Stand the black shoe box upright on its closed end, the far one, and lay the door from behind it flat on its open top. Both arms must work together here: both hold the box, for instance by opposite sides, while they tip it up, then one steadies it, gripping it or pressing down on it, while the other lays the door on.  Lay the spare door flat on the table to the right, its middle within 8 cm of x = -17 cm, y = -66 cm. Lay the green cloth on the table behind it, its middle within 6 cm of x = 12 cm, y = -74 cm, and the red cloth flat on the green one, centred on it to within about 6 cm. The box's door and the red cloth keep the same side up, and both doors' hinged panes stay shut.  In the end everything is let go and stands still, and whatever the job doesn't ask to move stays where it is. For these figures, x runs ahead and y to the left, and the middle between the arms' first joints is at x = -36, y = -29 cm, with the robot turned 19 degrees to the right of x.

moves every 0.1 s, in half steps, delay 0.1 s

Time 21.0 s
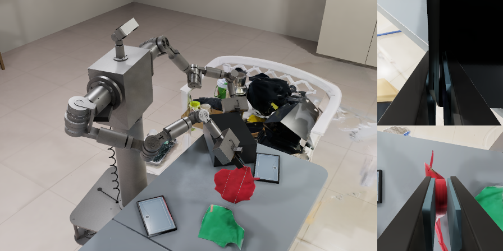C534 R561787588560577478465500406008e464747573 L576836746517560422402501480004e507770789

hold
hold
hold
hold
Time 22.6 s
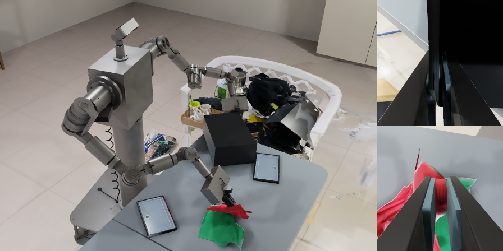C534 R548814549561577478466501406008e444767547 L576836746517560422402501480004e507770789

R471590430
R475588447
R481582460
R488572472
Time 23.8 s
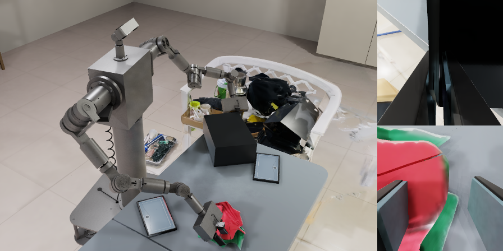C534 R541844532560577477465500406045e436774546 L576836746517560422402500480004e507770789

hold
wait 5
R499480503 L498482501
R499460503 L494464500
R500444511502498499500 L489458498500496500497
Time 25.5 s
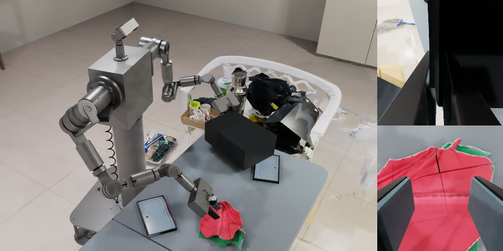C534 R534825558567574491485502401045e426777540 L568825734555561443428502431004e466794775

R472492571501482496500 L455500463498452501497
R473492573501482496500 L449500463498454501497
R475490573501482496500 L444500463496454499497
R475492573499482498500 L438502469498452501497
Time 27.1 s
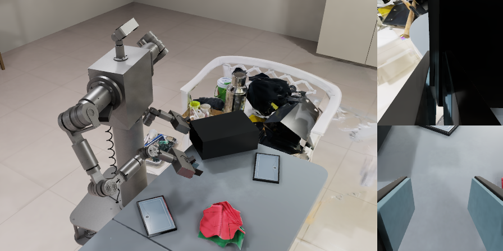C534 R514819625574560532539501408045e418788556 L508834723574560529536501407004e413788749

R488506579504486492500 L502526499
R491510575504488492500 L500514500500500500514e532520525
R492510577505488490500 L501502502500500500508e540524528
R493514577505490490500 L506498498
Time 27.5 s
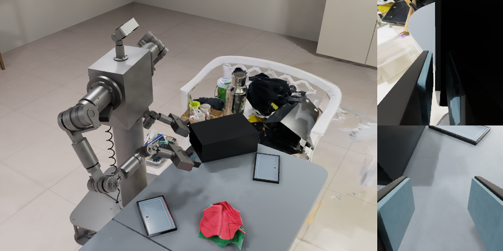C534 R512821640574554540547501412045e417791563 L508836723574560529536501407013e418791753

R496514578507490489500
R496514578507490491500 L500504500503500490500e528514518
R495514576506490492500 L500510500507500483500e536518523
R497514575505490490505 L504514499510502475500
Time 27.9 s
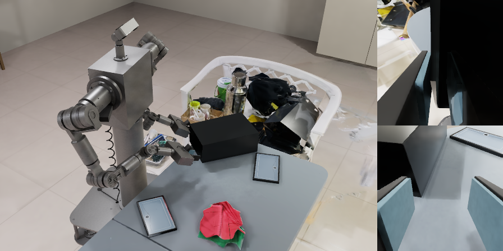C534 R511824657575546548554501416045e414793574 L509837723578554531537500407012e423793755

R498514573506492492505 L503516501511500473500
R498510554504494494500 L503514501510500480500
R498508537504496494500 L504508499507502485500e532512499
R500504517 L502504499504500492488e525508504
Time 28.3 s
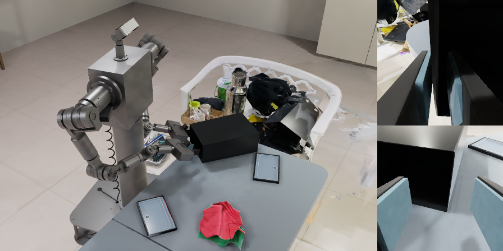C534 R511826669575539553558500419049e412794584 L509840723586539534537500407012e427795756

R499502503e508498493 L502500499501500497488
Re512498487
hold
hold
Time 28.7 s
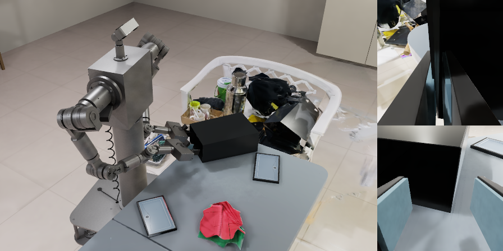C534 R511826670575539554558501418049e412794585 L509840723586538534537501407004e430796756

hold
hold
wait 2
R513514502500506500495
R527528503499514503495
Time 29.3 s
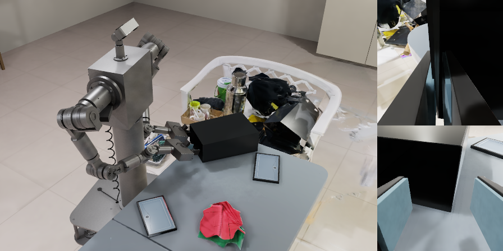C534 R513827669576538552556500417047e412793589 L509840723586538534537501407004e430796756

R541542509501522502493
R553550513502528499493
R551554518501528504493e578460551
R547542526499524503493e620442527
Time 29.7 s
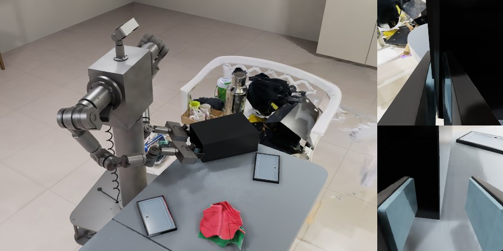C534 R521837671583540538540503408038e417789601 L509840723586538534537501407004e430796756

R543518514497518497493e617434520
R540510505496514495493e611428520
R526506501494506496493e581444513
R517506490492504494493e545468507
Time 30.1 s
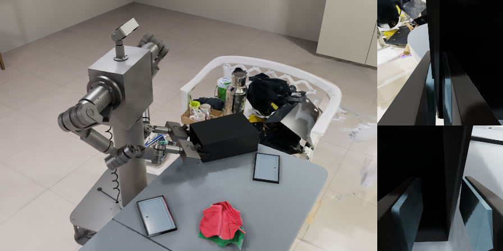C534 R527840674586541530532503405028e434779604 L509840723586538534537501407004e430796756

R511500494494500496493
R503502501499502498493
R501500502499502498493
R501500502499502498493
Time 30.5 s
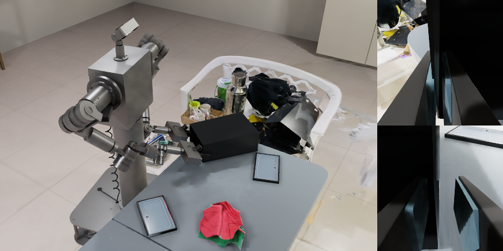C534 R528840673587540529532500405018e439776605 L509840723586538534537501407004e430796756

R501500502499502498493
R500500500499502498494
R501500502499502498495
R501502502500502500495
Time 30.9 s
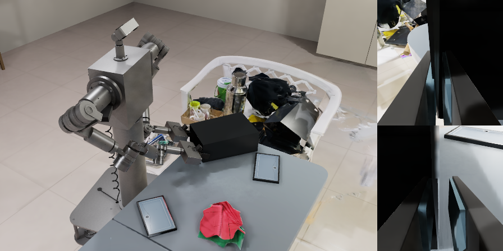C534 R528840673587540529532500405009e439776605 L509840723586538534537501407004e430796756

R501500502500502500495
R501500502499502498495
hold
hold
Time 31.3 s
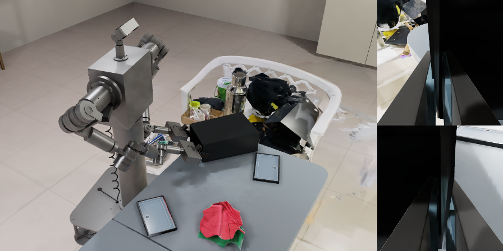C534 R528839673587540529532500405003e439776605 L509840723586537534537501407004e430796756

hold
R501502502499502498507
hold
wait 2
R500490500500500500500 L500490500
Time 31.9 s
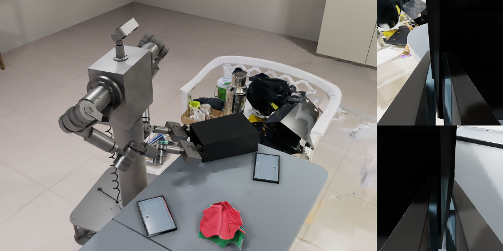C534 R528839673587540529532500405004e440775604 L509840723586537534537500407004e430796756

R500480500 L500480500
R509468495 L509470495499502503497
R516460490 L518460491
R529466468500504500500 L534466471498502505497
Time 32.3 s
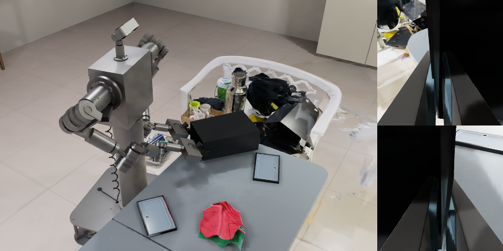C534 R529833672587540529532500405004e443774599 L511834722586539533536500407004e430796755

R541474447500508500500 L548474449496504508497
R534478424501510502500 L552476431498510507497e548510457
R527478408499512503500 L549478417498514507497e555508453
R525474404499516503500 L551470412496516508497
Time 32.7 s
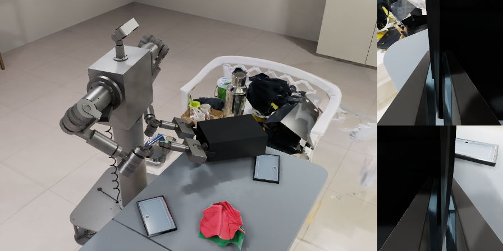C534 R536828657588541522524500403004e448772588 L521828707586544526529501404004e437797747

R524470407499518503500 L552468414495516510497
R523466411499518504500 L556464418496518512497
R525462415499520504500 L560458423496518514497e568496452
R527458422499520504500 L561456427497518516497e581492454
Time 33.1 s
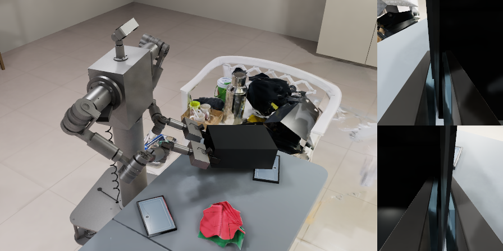C534 R541821637589545509510500401004e451769576 L533822689583554514516501401004e449796736

R530456430499518504500 L567452427498520513497
R534454435499518504500 L569450433499520515497
R535452437499520504500 L571450437500518517497
R537452442499520504500 L574450440499518515497e616462461
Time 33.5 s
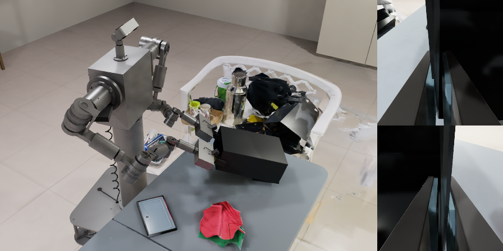C534 R548812622587548495495499400004e454764571 L547812674576564501500502400004e466791725

R541452447499518504500e511482502 L575450443499518515497e623452469
R542454451499516504500e511484507 L577448447501516515497
R540460456501516504500 L575452448501516515497
R538470463501514504500 L567468455503514514497e593434482
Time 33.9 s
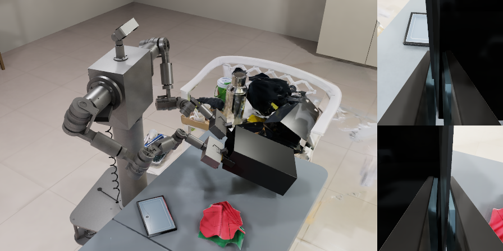C534 R557803610584552483481498402004e458759572 L563803662567574492486501401004e487781718

R535484466501512504500 L561478461502512512497e587436492
R519512483 L536506481501506504497
R504536499e485526518 L510534499
R498536501e485528516 L498536501e519504525
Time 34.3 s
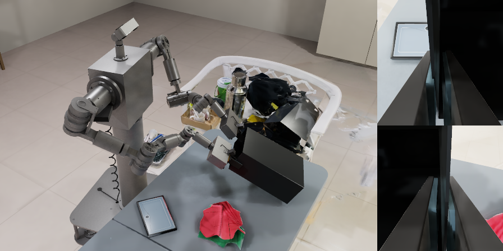C534 R562805605582552478476498403004e459758575 L570805657562577489481501402004e500773717

R497528503 L499524503e530496525
R493512509 L495508510
R484500514 L484500514501498502497
R473494525500498500500 L470496523499498504497e507508521
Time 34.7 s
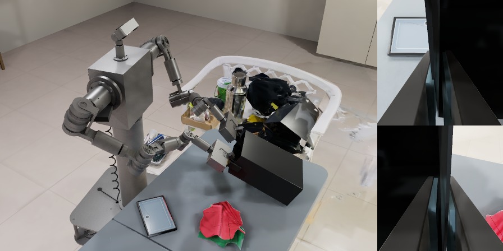C534 R561806606582553478475499403004e457761576 L569806658563577489481502402004e502774721

R463494532 L460494531499498504497e506514530
R451492541501498502500 L451492541502500506497
R443488548499496504500 L442488546500498506497
R440488553 L436488548500498506497
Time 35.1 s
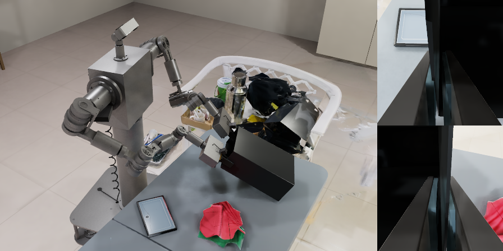C534 R550804615582554479477498403004e456763577 L558804667559580491482502402004e500778726

R441488555 L435490551501498508497
R442488552501496502500 L438490547500498506497
R445488549 L442490546500498506497
R455492541501498502500 L452494538
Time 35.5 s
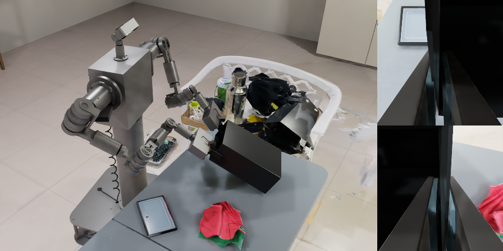C534 R538801626581555481478498402004e454765581 L544802678555583492483502401004e495783729

R463494534 L461494529499500504497
R473494525501498502500 L471496521
R481496519 L482498515501498502497
R491498510 L492500507
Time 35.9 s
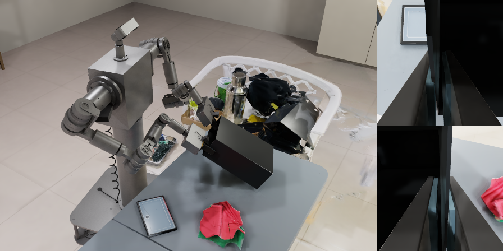C534 R531800631581556481479498402004e453766584 L538801683553584493484502401004e493785730

hold
hold
hold
R501486502 L498486501
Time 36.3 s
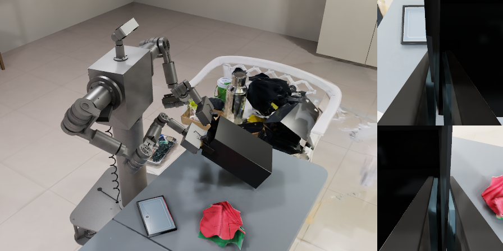C534 R531800631581556481479498402004e453766585 L538801683553584493484502401004e493785730

R501470502 L500470500
R500460500 L501458496
R501452497 L500452494499502503497
R497446491499498504500 L495446487502502516497
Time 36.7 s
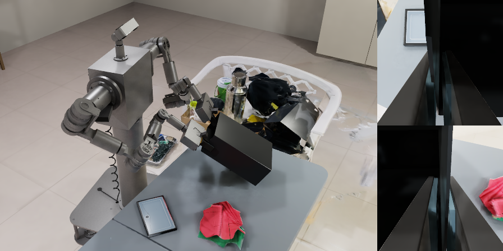C534 R531793631580556482479498402004e455764584 L537793683552585493484502401004e495780724

R493442481500498506500 L491442480505500526497
R491442480500498506500 L489440474504500530497
R488444479501500508500 L487442475506500534497
R486444479501498510500 L483444476506500534497
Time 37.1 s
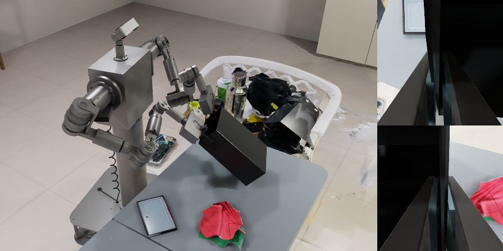C534 R528781626577562482480497402004e458759582 L534782679529596497484502401004e502766712

R484446480501498510500 L486442478506500534497
R482452479501500510500 L484450478506500534497
R481458481501498510500 L480456480506500534497
R479468482501498510500 L479464482506500536497
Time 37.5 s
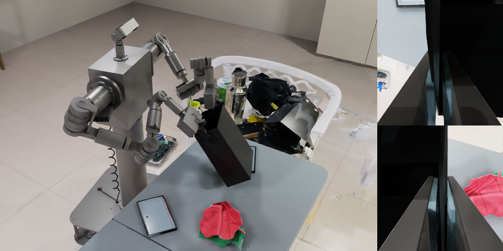C534 R524771622571568483480496402004e461754581 L529771674502600503483503402004e512748709

R479474482501498510500 L477470483506500536497
R477482483501498510500 L474480482506498534497
R478490485501498510500e499504503 L477488483507500531497
R481504488501498508500e494514500 L478502487506500528497
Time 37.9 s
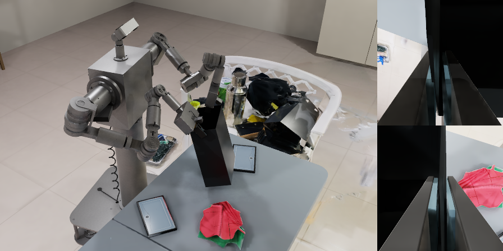C534 R518767617565575485481496402004e462752579 L523767670472596508481503402004e517735708

R481516490501498508500 L481514490504498524497
R484526491500498506500 L484524491505500520497e513484512
R487532492501498504500 L485530493503500516497e515488512
R490528495 L493526498503498509497
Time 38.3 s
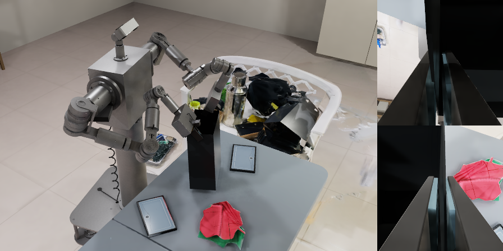C534 R515771615562577486482497402004e461755579 L519772668460591510481503402004e518732709

R495522498 L496520499502500506497
R497516499 L497514499
R500512500 L499512498e511496513
R500506500499500503514 L500506500500500500521e511492513
